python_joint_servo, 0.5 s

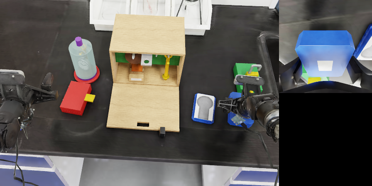R joints 1 120 -79 -10 26 17, 501 -314 53, 52 -8 -85, 14 99 -1, 73. L joints 0 90 -46 -1 -22 1, 460 306 218, 96 0 -29, 0 100 1, 74. Camera 17 -17 816, 56 4 -82, 7 -100 0
right.servo_j([0.024, 2.088, -1.383, -0.175, 0.450, 0.294])
right.gripper.move(0.073)
left.servo_j([-0.001, 1.572, -0.797, -0.013, -0.390, 0.009])
left.gripper.move(0.074)

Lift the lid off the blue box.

right.servo_j([0.009, 2.139, -1.355, -0.153, 0.364, 0.274])
right.gripper.move(0.062)
